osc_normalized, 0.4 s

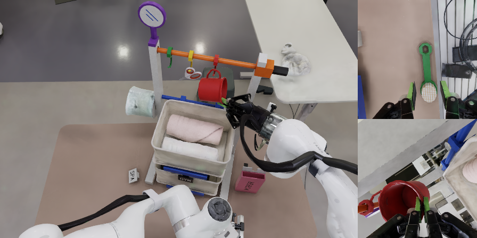R 565 -165 478, 67 73 -17, -46 22 -86, 8. L 212 -118 99, 0 1 -100, -100 2 0, 45. Camera 3 -10 1233, 55 0 -84, -1 -100 0

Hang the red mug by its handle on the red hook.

[0.088, -0.035, -0.061, -0.083, -0.167, 0.002, 1.00, 0.000, 0.000, 0.000, 0.000, 0.000, 0.000, -0.02]
